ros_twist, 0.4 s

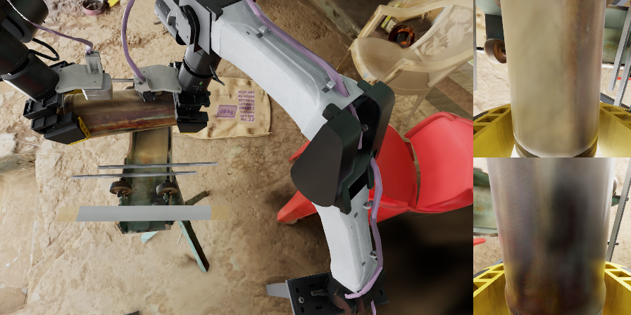R 406 -24 866, 11 34 -94, 99 7 14, 85. L 390 161 883, 0 -28 -96, -100 -8 3, 84. Camera 55 -50 1278, 46 -15 -88, -17 -98 8

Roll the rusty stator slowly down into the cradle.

right_twist: {linear: {x: -0.020, y: -0.005, z: -0.007}, angular: {x: 0.02, y: 0.00, z: -0.06}}
right_gripper: {position: 0.043}
left_twist: {linear: {x: -0.009, y: -0.007, z: -0.006}, angular: {x: 0.03, y: 0.01, z: -0.08}}
left_gripper: {position: 0.044}
